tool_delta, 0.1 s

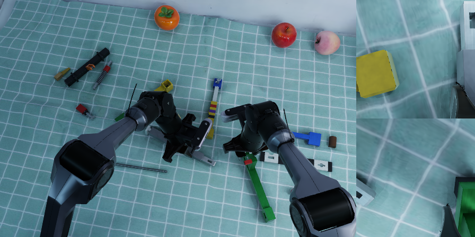R 187 971 345, 2 100 -4, 96 -1 27, 36. L 33 998 357, 39 90 -20, -47 1 -88, 20. Camera 1022, 0 91 42, 100 0 0

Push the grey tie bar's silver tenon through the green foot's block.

R508503494500504500501 L515517468504493499480
